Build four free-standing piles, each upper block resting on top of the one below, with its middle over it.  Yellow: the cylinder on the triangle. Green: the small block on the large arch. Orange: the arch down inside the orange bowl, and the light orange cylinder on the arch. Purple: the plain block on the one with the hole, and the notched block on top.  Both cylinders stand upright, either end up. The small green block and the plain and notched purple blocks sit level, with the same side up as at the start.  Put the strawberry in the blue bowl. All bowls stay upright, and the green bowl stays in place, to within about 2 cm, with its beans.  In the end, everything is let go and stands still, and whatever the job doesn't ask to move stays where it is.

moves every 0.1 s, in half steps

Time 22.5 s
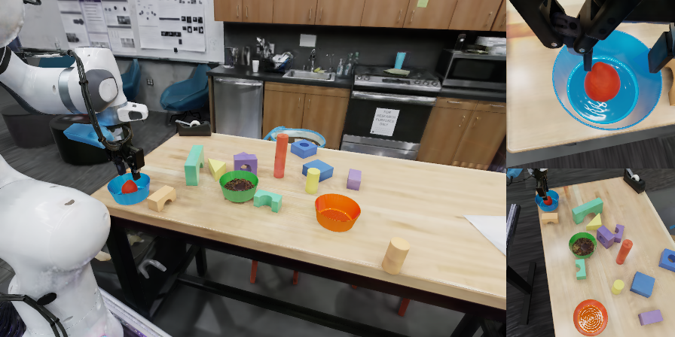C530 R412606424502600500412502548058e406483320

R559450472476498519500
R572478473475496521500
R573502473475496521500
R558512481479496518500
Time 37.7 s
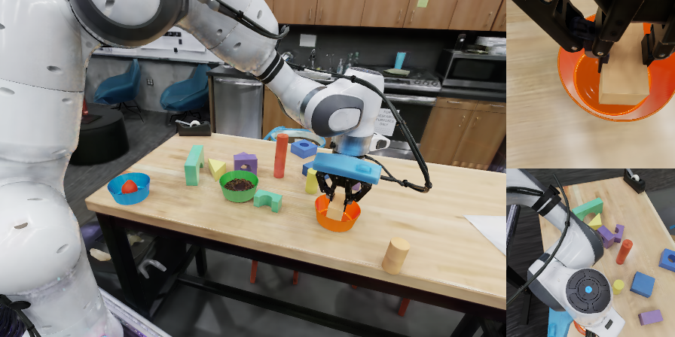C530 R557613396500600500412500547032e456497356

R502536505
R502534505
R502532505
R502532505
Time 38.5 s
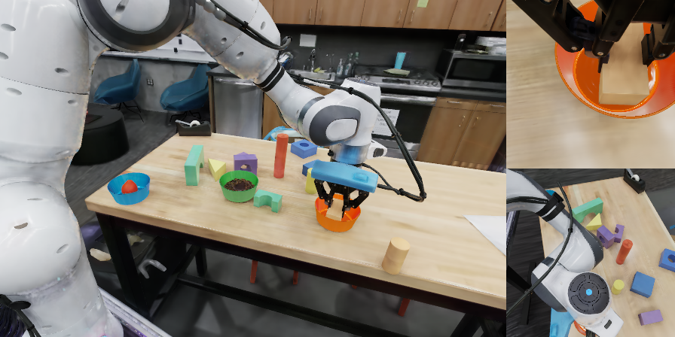C530 R556618396500600500412500547032e457499358

R505514504
R503514503
R503512503
R504508501
R504504499
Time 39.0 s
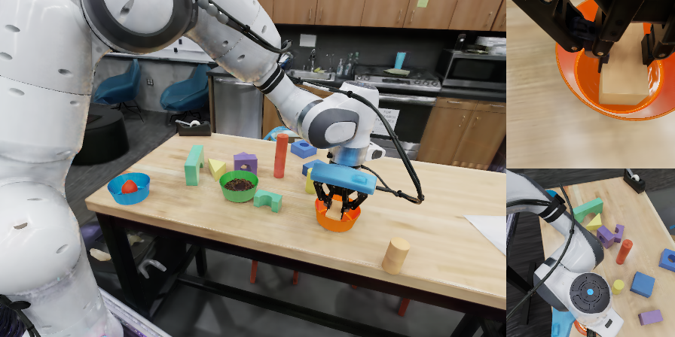C530 R556620397500600500411500546032e458499358

R505500498
R504498499
R504498501
R503496503
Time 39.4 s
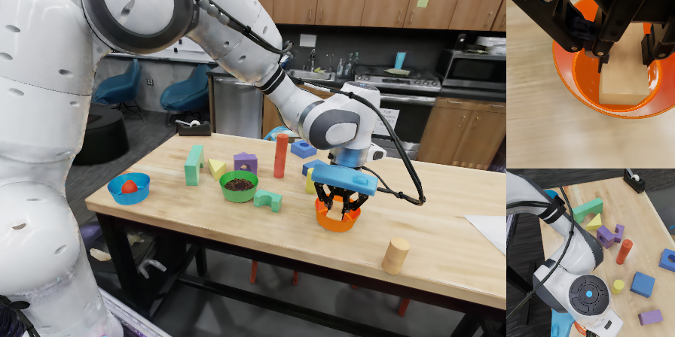C530 R557620396500600500412500547032e458499358

R501498503
hold
hold
hold
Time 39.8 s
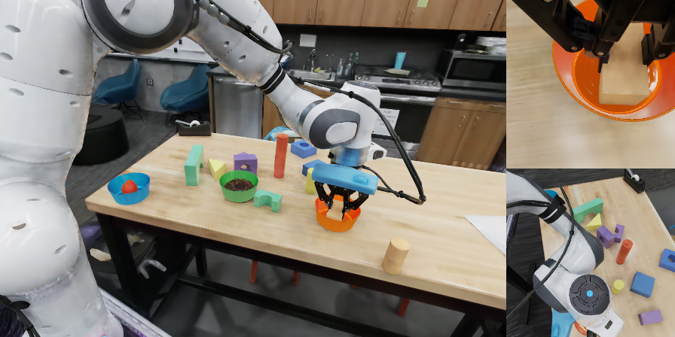C530 R557620397500600501411500546032e458499358

R500500500499500502530
R500500500499500502530
R498500499499500502530
R498500499499500502523
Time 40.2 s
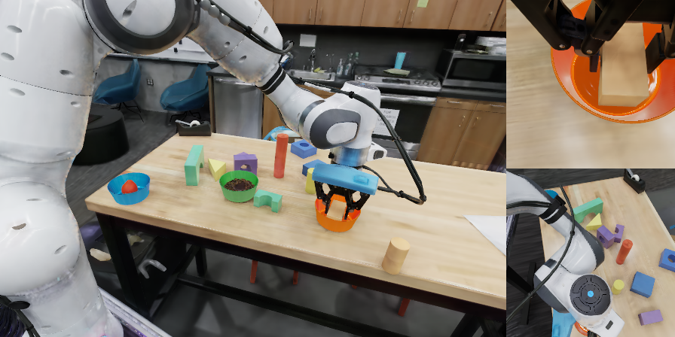C530 R557620397500600501411500546052e459500358

R496500499499500502514
R496498499499500502506
hold
hold
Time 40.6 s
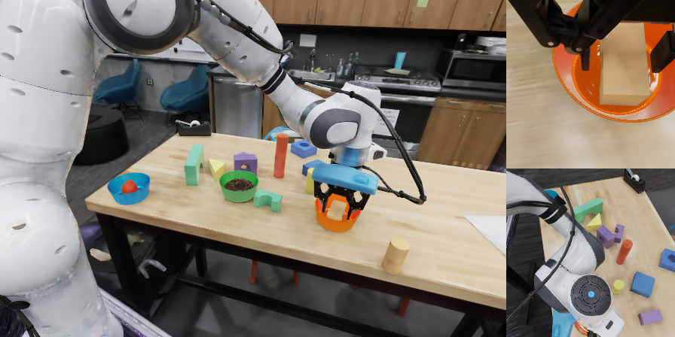C530 R557620397500600500411500546062e459500358

hold
hold
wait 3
R501478498
R501456498
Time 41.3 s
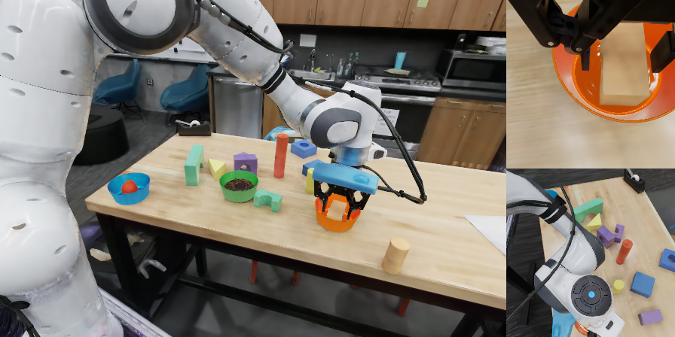C530 R557619397499600500411499546062e458499358

R504430489
R506410479
R521400442
R537400409
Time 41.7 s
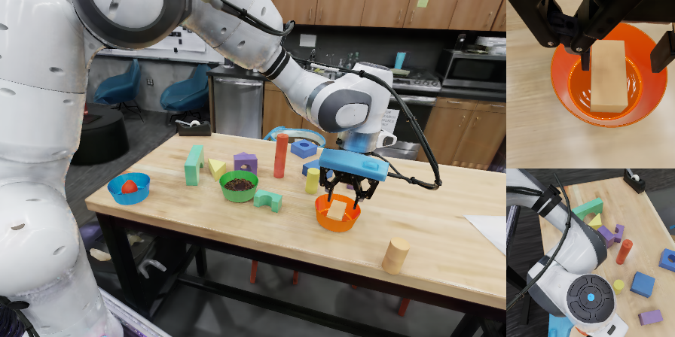C530 R560608394499600501412498547062e457497355

R543420392
R545442393
R540462402
R526478433
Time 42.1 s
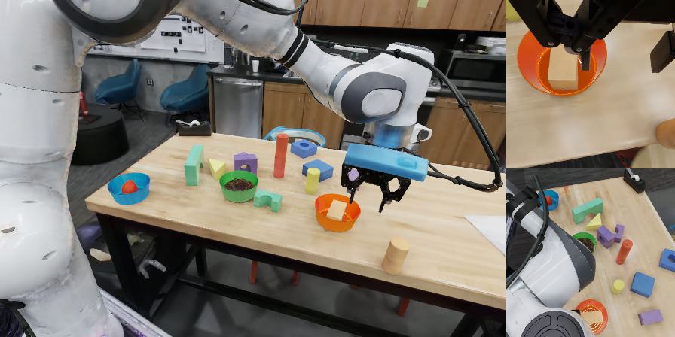C530 R567599380499600502412498547062e457496350

R527484437
R532486435
R538486429
R536490436
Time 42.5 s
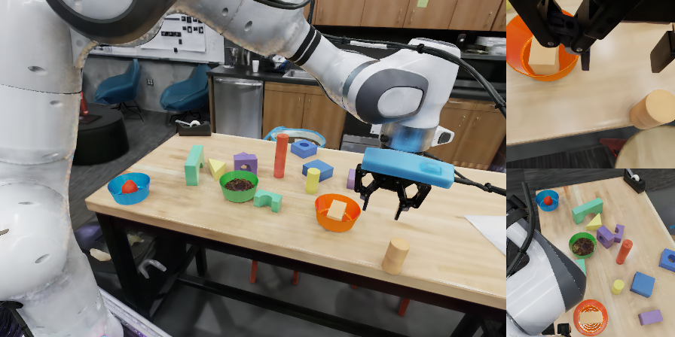C530 R571596369499600501412499547062e458496348

R535502445
R530514458
R527520467
R523522472
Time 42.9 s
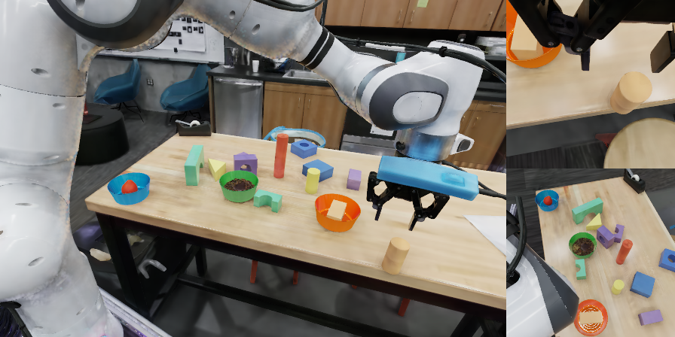C530 R574597362499600501412499547062e461497347

R521518478
R519514481
R519510483
R519510483
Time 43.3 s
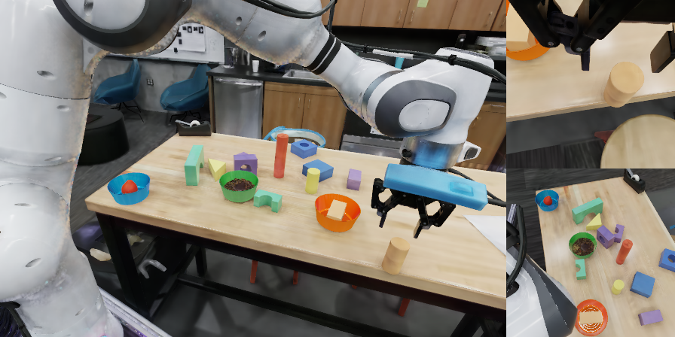C530 R576599359499600501411498546062e462498346

R519510483
R518510485
R515508488
R513506494
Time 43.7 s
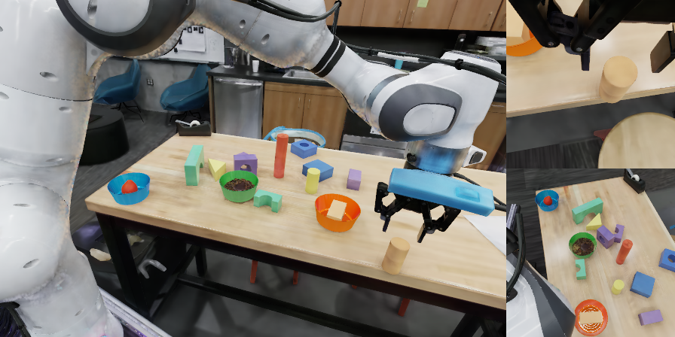C530 R577600357498600501411498546062e464499346

R511504498
R511502500
R509502499
R509504499
R507504498
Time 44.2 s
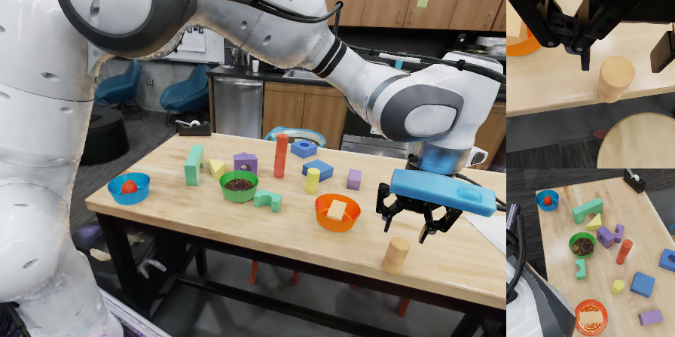C530 R578600357499600500411498546062e464499346

R506502500
R504502501
hold
hold
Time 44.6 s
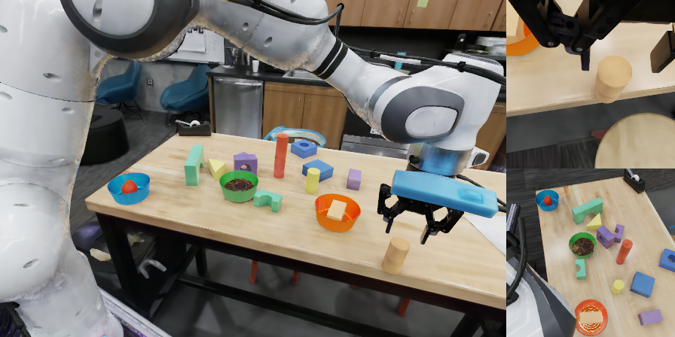C530 R578601356499600500411499546062e464499347

hold
hold
hold
hold
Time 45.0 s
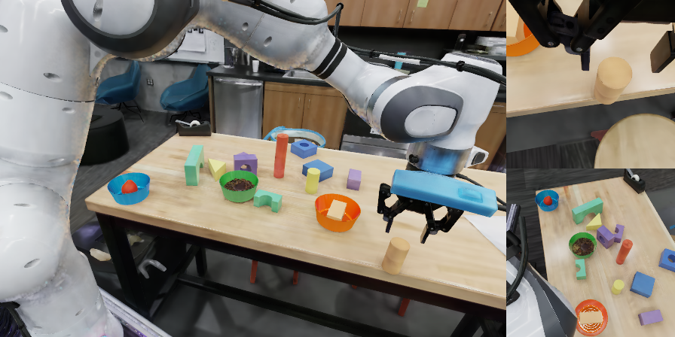C530 R579601357500600500411500546062e465500347

hold
R498520499
R498536499
R496548499
R496540499
R496534501
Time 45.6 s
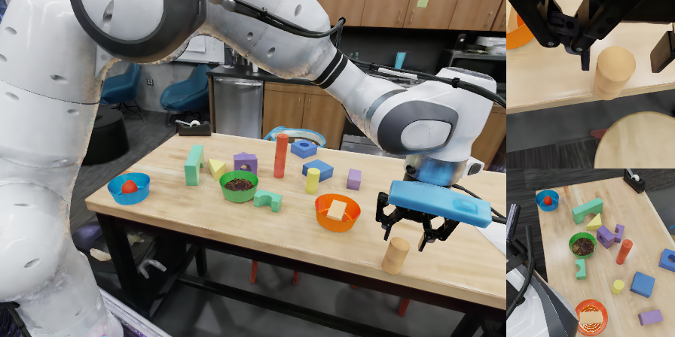C530 R579606356500600500412500547062e466501347

R495526502
R495524502
R494522504
R494522504
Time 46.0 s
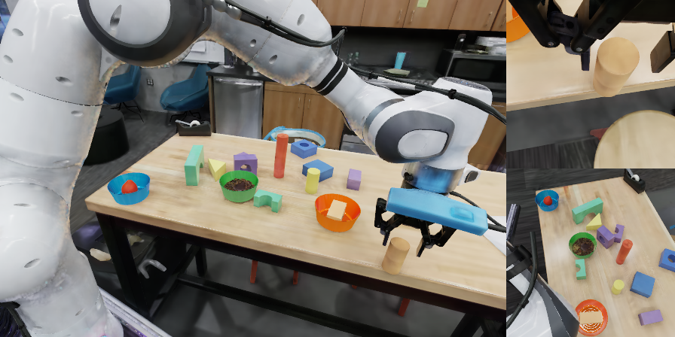C530 R579610356500600500412500547062e467502348

R494522504
R494522504
R494518504
R494512504
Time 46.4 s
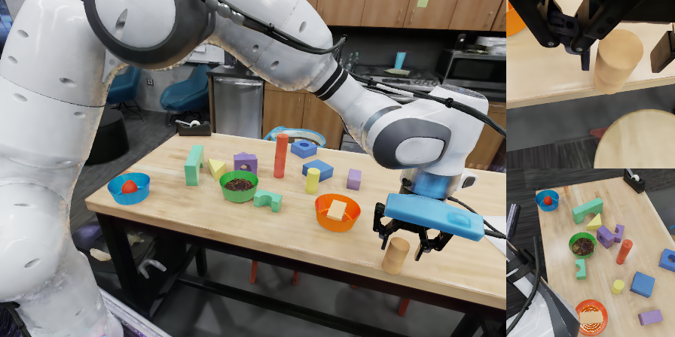C530 R579612356500600499412500547062e468503349

R494506504
R494502504
R494500506
R494500504
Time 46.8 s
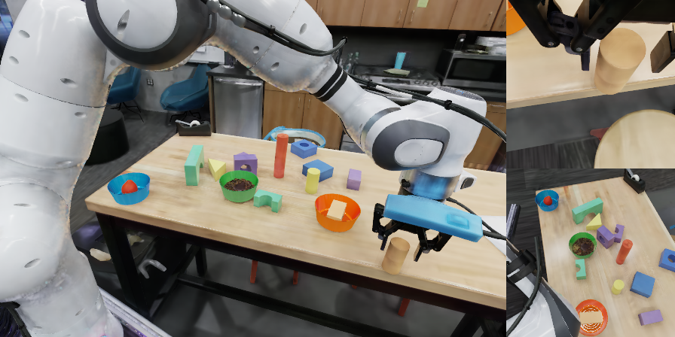C530 R579613357500600500411500547062e468503349

R495500502
R496498499
R497496497
R497496497
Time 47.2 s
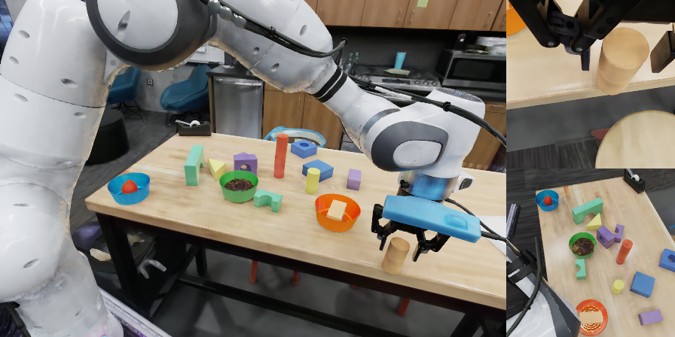C530 R579614357499600500411500546062e468503349

R496494499
R496494501
R496496501
R496498501
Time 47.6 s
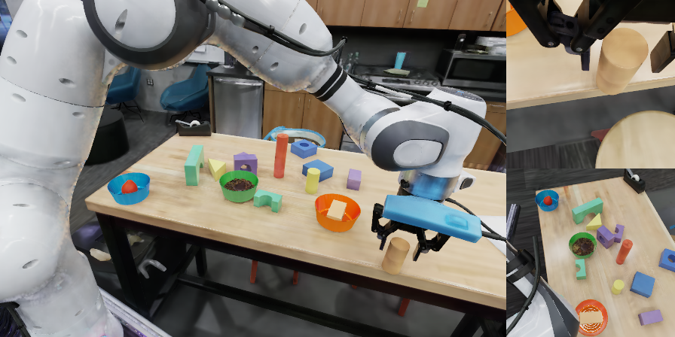C530 R578613357500600500411499546062e468503348

hold
hold
hold
hold
hold
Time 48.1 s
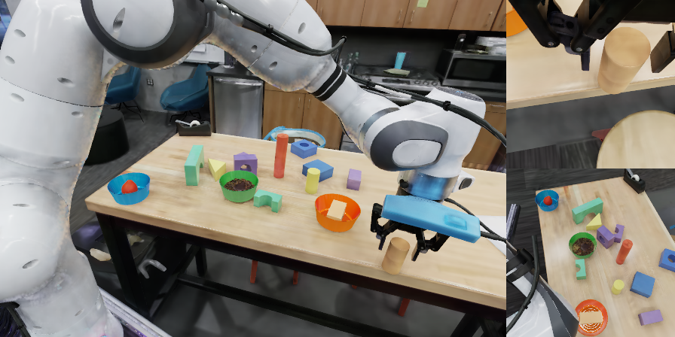C530 R578613357499600501411499546062e468502348

R503500499500500500460
R503500499500500500460
R502500501500500500460
R502500501500500500460
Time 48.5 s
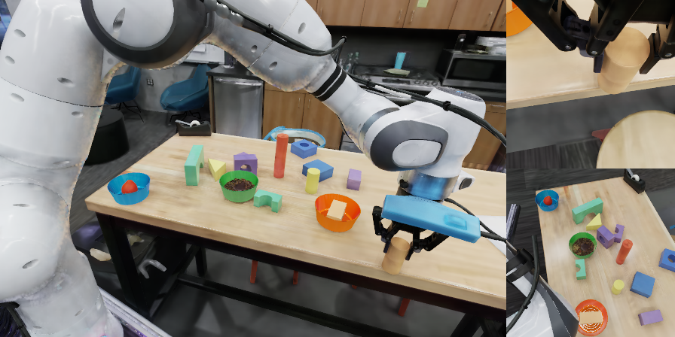C530 R578613357499600501411499546036e468502348

R502500501500500500460
R502500501500500500468
R502500501500500500468
R502500501500500500468
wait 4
R502482501
R502464501
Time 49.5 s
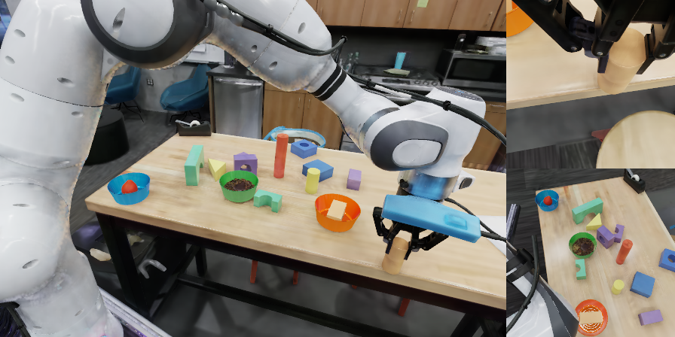C530 R578612357500600501411500546032e467502348

R497444508
R491430514
R470416542
R452410568
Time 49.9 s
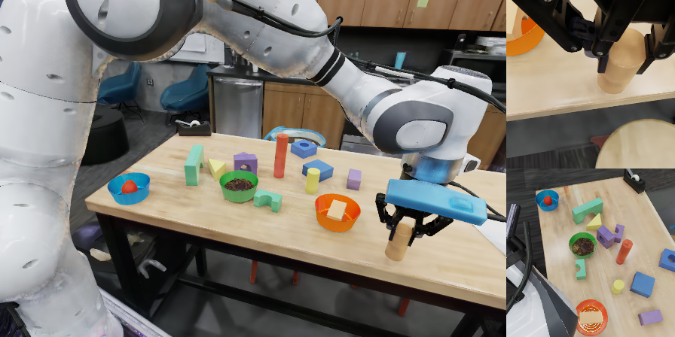C530 R578603360501600503411500545032e464500347

R455432560494502504490
R465458538494504504490
R475484510494504504490
R482502491494506504490
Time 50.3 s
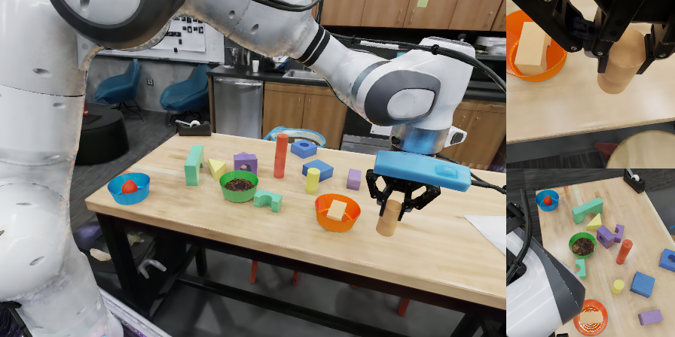C530 R575596368501600503411500545032e460497347

R486506486494504504490
R486504486494504504490
R489502490495504502490
R491498495
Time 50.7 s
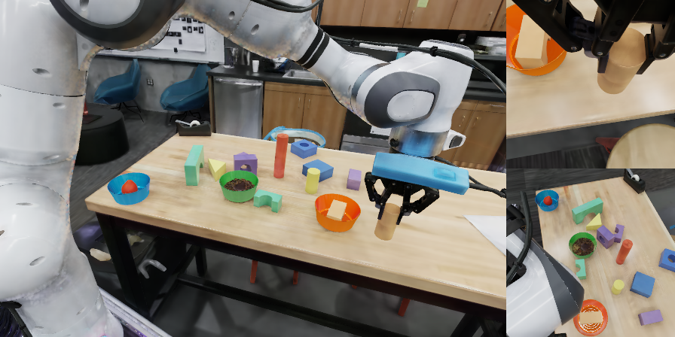C530 R574597366500600501411500546032e460497347

R494498498
R495496502
R497496503
R499498502
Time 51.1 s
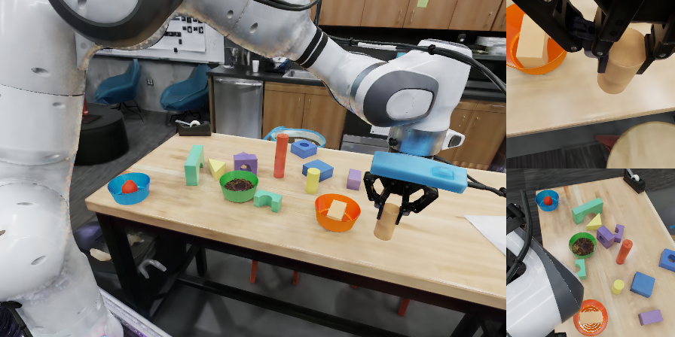C530 R573597366500600500412500547032e460496347

R499498502
hold
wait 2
R487488523
R477476547
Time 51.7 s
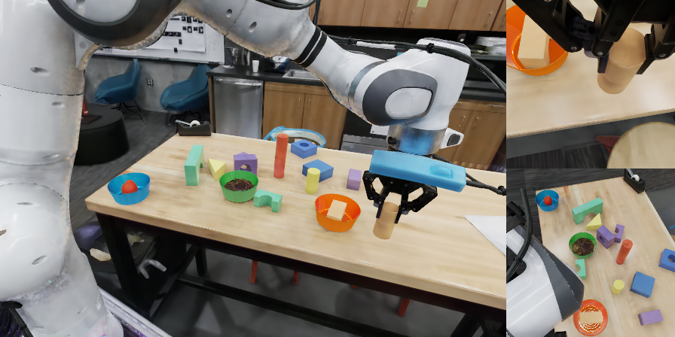C530 R573596367500600500412500547032e459496348

R477474547
R468478561
R463486567
R455492577
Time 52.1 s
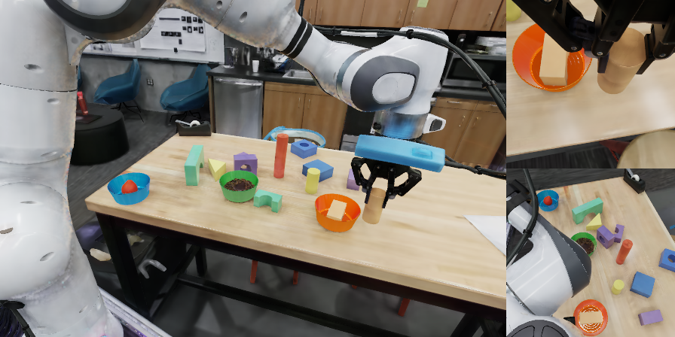C530 R568593377500600500412500547032e456494349

R466496560
R465502562
R464506564
R462508569
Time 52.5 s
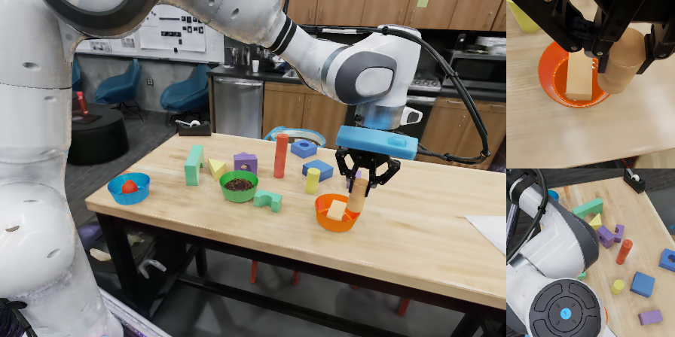C530 R562593387499600500412499547032e453493350

R470506559
R478516549
R486524538
R494528530
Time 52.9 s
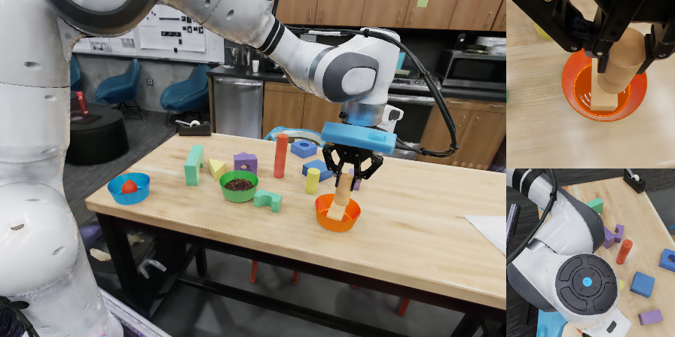C530 R557595394498600499411499546032e452493351

R498528525
R504528518
R510526514
R513528511
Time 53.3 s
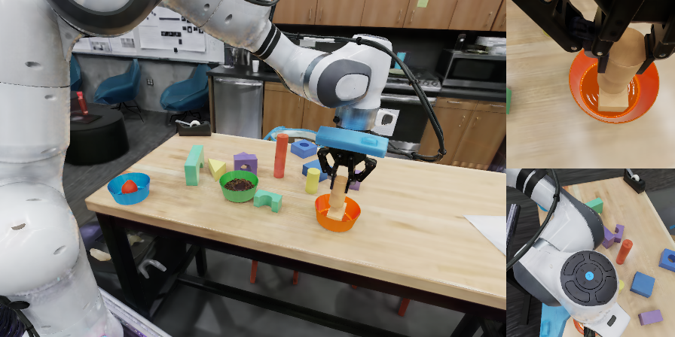C530 R555598396498600499411499547032e452493352

R516528510
R516530510
R517532511
R519528511
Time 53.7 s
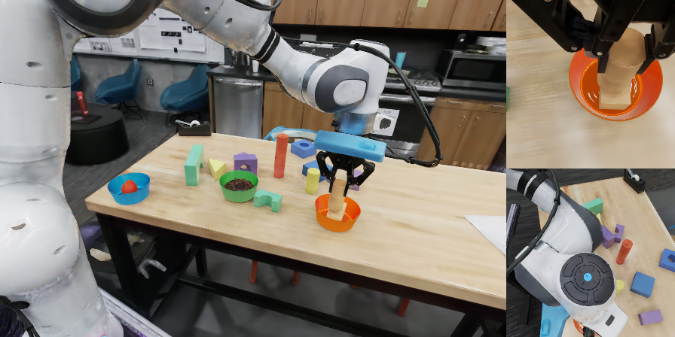C530 R555600395498600499411499547032e452493352

R519522513
R519516513
R519514513
R519512513
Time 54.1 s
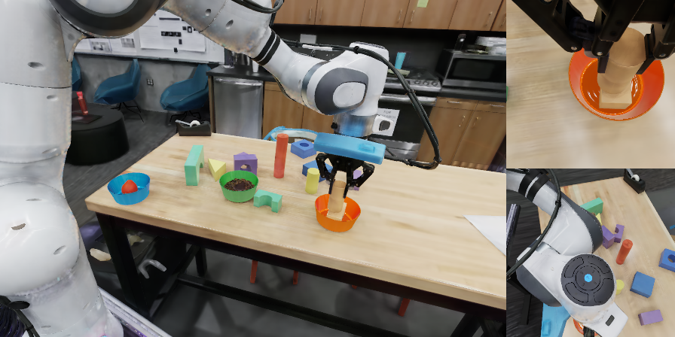C530 R555601395499600499411499546032e452494352

R519512511
R516512510
R512508507
R509504503
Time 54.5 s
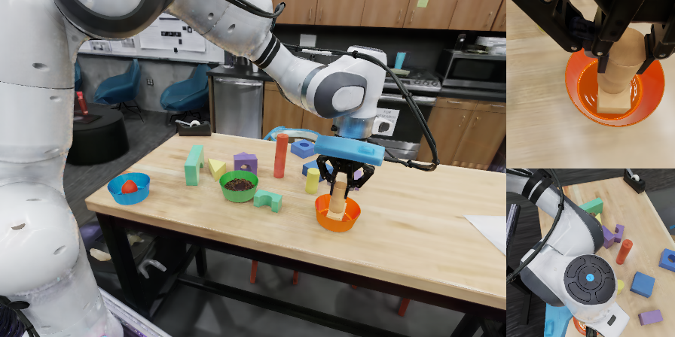C530 R556603397500600500411500546032e453494353

R508500503
R506496502
R504496501
hold
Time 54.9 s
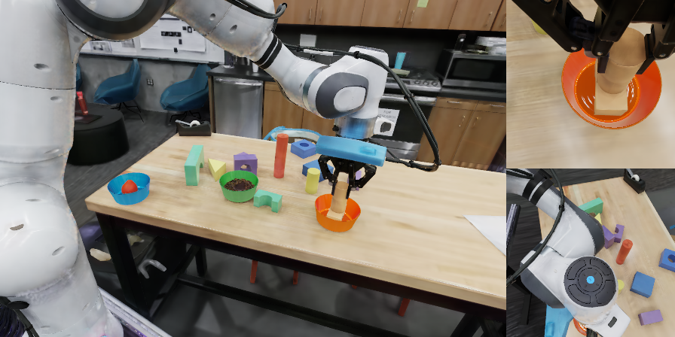C530 R557603397501600500412501547032e453495353

hold
hold
hold
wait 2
R498500499499500502530
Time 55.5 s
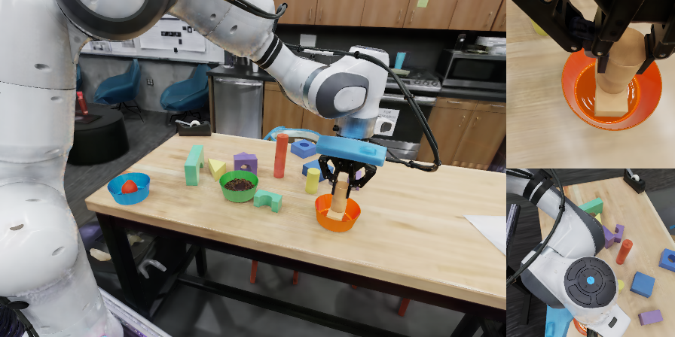C530 R557603397501600500412500547032e454495353

R498500499499500502530
R498500499499500502530
R498500499499498502523
R498500499499498502514
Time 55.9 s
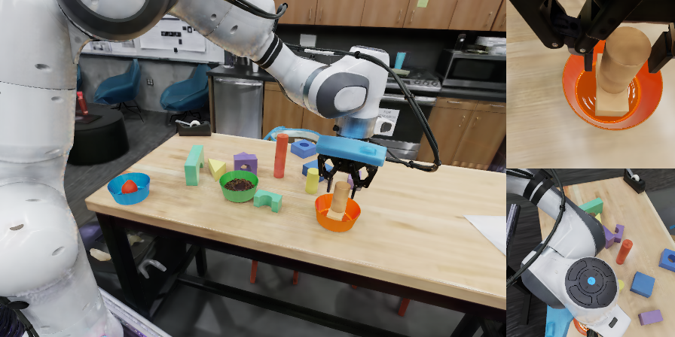C530 R557603397500600500412500547060e454495353

R500500500500498500505
R500500500
hold
hold
hold
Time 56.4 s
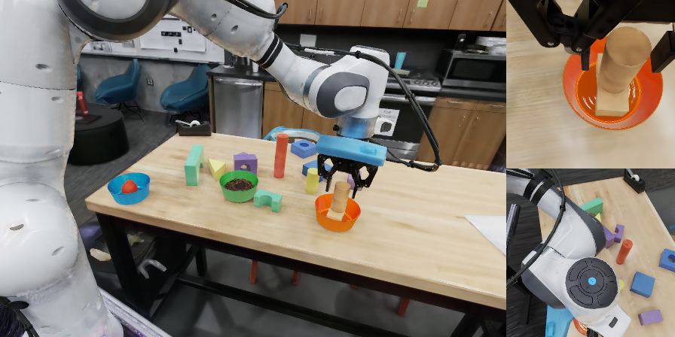C530 R557603397500600500411500546062e454495353

hold
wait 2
R500476500
R501450503
R512444519503500499500
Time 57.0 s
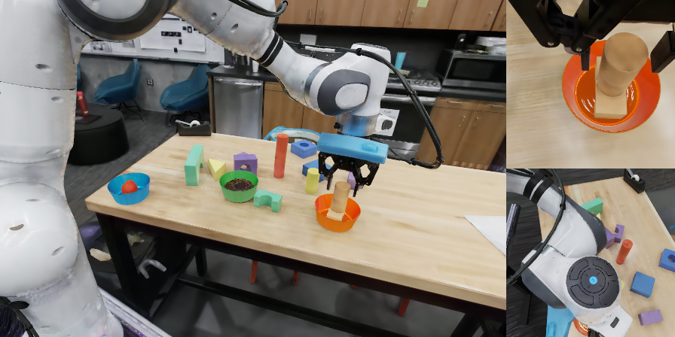C530 R558600398500600500411500546062e454495353

R519442535505498498500
R530464553508496496500
R537488569510496497500
R533506556507496498500
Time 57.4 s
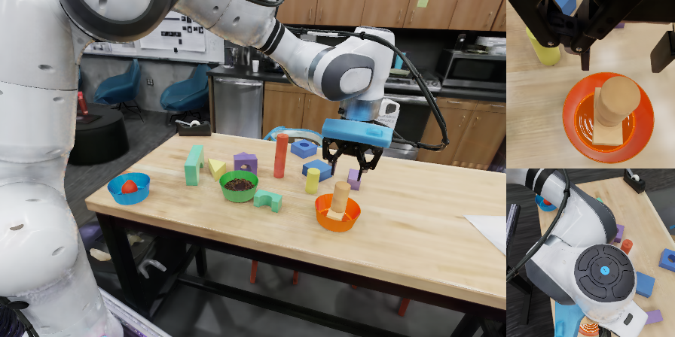C530 R561594405503600505410500544062e455496354

R542522562508496496500
R548530566510494497500
R555530571511494493500
R561532577512494491500
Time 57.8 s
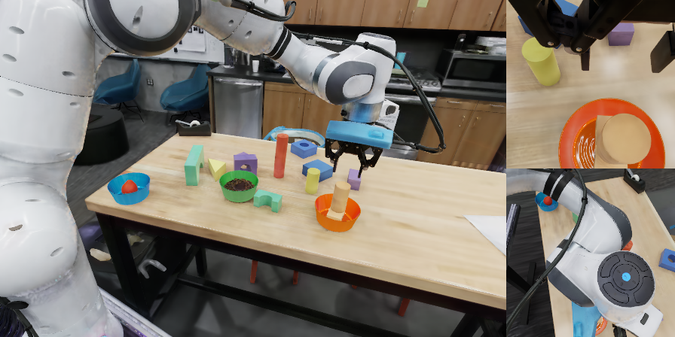C530 R566598414503599510409499542062e460501358

R566534581512494491500
R564534581513494492500
R566534583513494492500
R566534581513494492500
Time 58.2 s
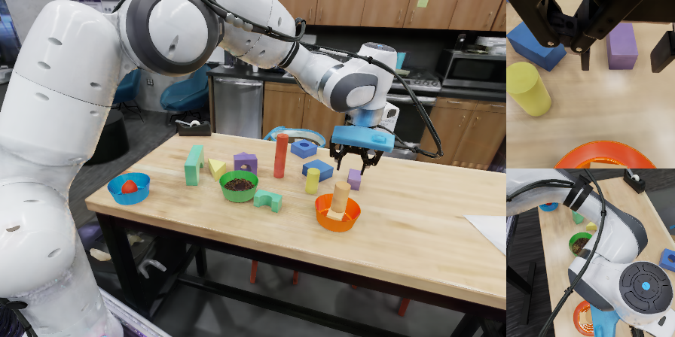C530 R573602426505599516408498539062e466508363

R563532578512494491500
R552524561509496493500
R547520553509498493500
R542516547509498493500
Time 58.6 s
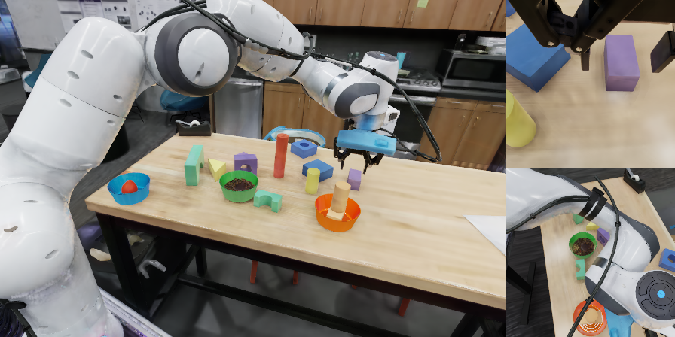C530 R578606433506598520407498537062e471514366

R538514543508498495500
R533512538506498494500
R530512534506498496500
R527510531506498496500
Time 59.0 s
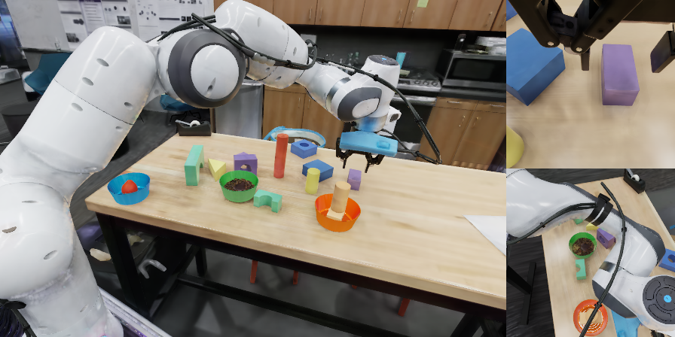C530 R582608439507597523407499536062e474519368

R524508528504498495500
R521508525504498495500
R519508524504498495500
R517506523
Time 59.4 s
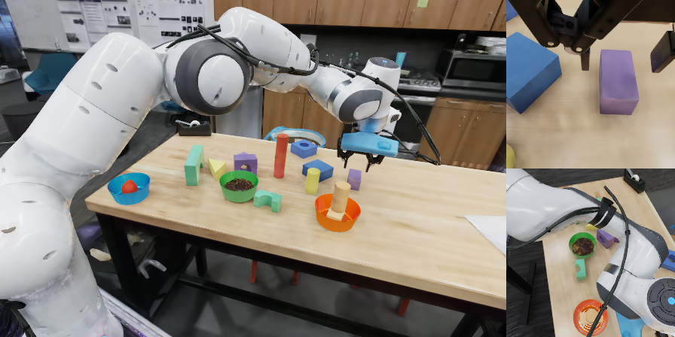C530 R584609441508597525406499535062e475522369

R517504519
R514504514
R511502510
R508502507
